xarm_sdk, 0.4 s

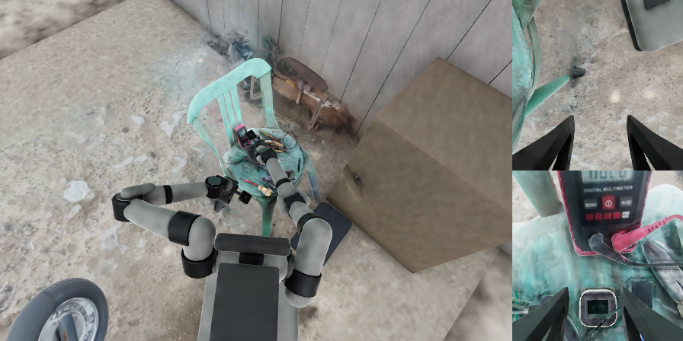R 624 62 38, 50 43 -75, 66 -76 0, 42. L 316 135 133, 0 -1 -100, -93 36 0, 43. Camera -173 -9 1319, 47 2 -88, 9 -100 2
right.set_servo_cartesian([623.7, 61.6, 38.0, -179.8, -41.1, 40.8])
right.set_gripper_position(396)
left.set_servo_cartesian([315.8, 135.3, 133.3, -179.7, -0.5, -111.3])
left.set_gripper_position(408)

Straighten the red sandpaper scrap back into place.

right.set_servo_cartesian([617.7, 25.3, 96.2, -180.3, -39.9, 43.0])
right.set_gripper_position(388)
left.set_servo_cartesian([315.9, 135.5, 133.4, -179.7, -0.4, -111.3])
left.set_gripper_position(411)
